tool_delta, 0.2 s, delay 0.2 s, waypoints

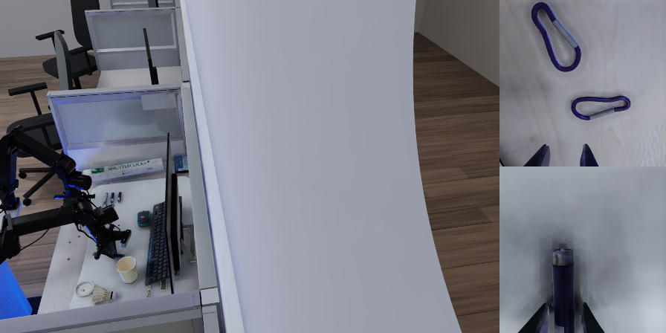R -533 1237 1068, 26 96 -3, -9 -1 -100, 23. L -764 1255 1346, -1 100 1, -100 -1 -2, 22. Camera 1305, 0 60 80, 100 0 0

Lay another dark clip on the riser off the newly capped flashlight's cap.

R500500500500499500501 L504503506500501501501
